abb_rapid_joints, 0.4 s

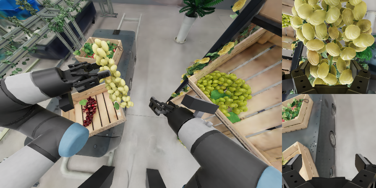R joints -197 -96 123 -159 -60 3, 576 -153 445, 70 32 -64, 3 -91 -41, 85. L joints -195 -76 108 -197 -123 -185, 637 78 550, 64 -74 -21, 70 67 -23, 63. Camera 449 -77 763, 43 4 -90, 10 -100 0
T_ROB_R: MoveAbsJ [-196.8,-95.6,122.8,-159.1,-59.9,3.1], vmax, fine, tool0;
T_ROB_R: g_MoveTo 84.9;
T_ROB_L: MoveAbsJ [-195.2,-76.3,107.6,-197.0,-123.0,-185.4], vmax, fine, tool0;
T_ROB_L: g_MoveTo 62.9;

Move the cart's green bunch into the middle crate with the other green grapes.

T_ROB_R: MoveAbsJ [-192.8,-86.4,125.9,-191.0,-46.4,-4.2], vmax, fine, tool0;
T_ROB_L: g_MoveTo 24.0;
